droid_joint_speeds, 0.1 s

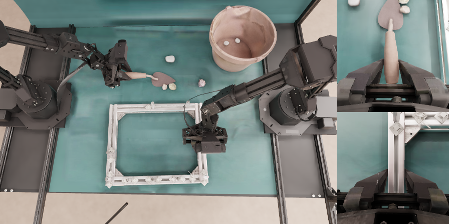R joints 10 16 32 -135 -47 64, -166 -138 22, -52 -2 -85, -4 100 0, 30. L joints 32 -3 55 98 -20 -74, 124 146 46, 0 -63 -78, -100 -2 2, 26. Camera -302 -6 895, 31 -1 -95, 2 -100 1

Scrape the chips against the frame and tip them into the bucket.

[0.00, 0.00, 0.00, 0.00, 0.00, 0.00, 1.00, -0.16, 0.21, -0.25, 0.27, -0.25, 0.01, 0.66]
